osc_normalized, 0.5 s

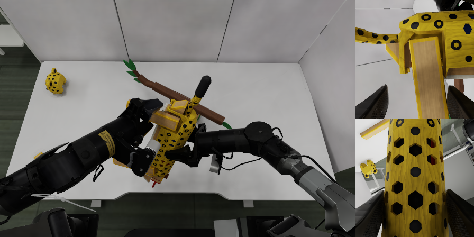R 207 3 260, 4 91 -40, -87 24 44, 62. L 236 52 385, 67 -56 -48, -34 34 -88, 61. Camera 4 -2 856, 43 -1 -90, 2 -100 2

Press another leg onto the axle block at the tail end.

[0.011, -0.002, 0.000, -0.001, -0.053, 0.033, 0.57, -0.092, 0.278, 0.219, -0.216, 0.079, 0.161, -0.25]
